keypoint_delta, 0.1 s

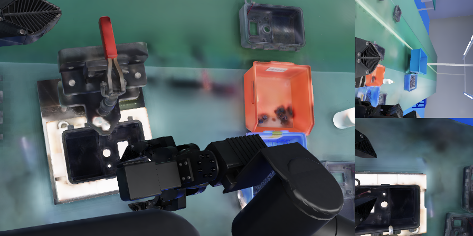R 149 771 50, -34 94 -7, -20 0 98, 70. L 1 486 200, 94 21 28, 28 0 -96, 0. Camera 866, 28 94 19, 96 -28 0

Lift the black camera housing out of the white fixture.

R497507508494501528506501471 L500500500
